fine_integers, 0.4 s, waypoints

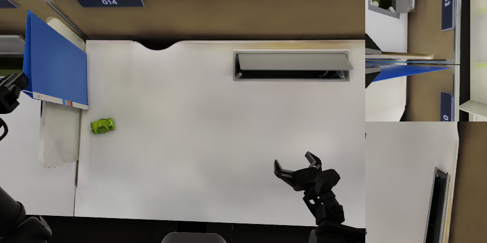R 245 -337 144, 76 22 -61, 27 -96 -1, 107. L 461 519 325, 76 1 -65, 1 -100 0, 17. Camera 304 13 868, 7 4 -100, 2 -100 -4
24486,-33678,14446,-26860,-3573,-13174,10660,46077,51941,32500,-28526,-181,-13074,1718

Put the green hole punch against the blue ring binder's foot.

24486,-33678,14446,-26860,-3573,-13174,10660,41233,48211,35252,-28103,-3140,-11781,3581
